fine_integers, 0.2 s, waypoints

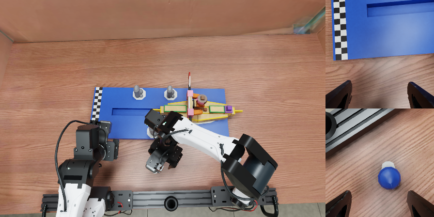R 130 32 85, -42 23 -88, 54 84 -4, 65. L 201 232 138, 48 -5 -87, -14 -99 -3, 67. Camera 32 32 909, 36 -1 -93, -4 -100 0
13045,3209,8467,-7601,-25383,-1429,6534,20083,23206,13839,30223,-2226,7855,6690

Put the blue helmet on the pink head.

12684,4012,8013,-7041,-25362,-1578,6612,20085,23113,13937,30157,-2260,7856,6774
